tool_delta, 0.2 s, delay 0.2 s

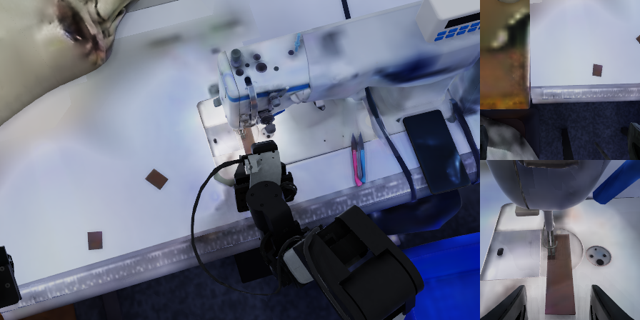R 26 1015 395, -20 39 90, 98 -1 22, 44. L -338 739 135, -13 87 48, 96 -1 28, 98. Camera 1045, 0 93 36, 100 0 0

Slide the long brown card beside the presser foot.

R482500512500499500501 L500500500
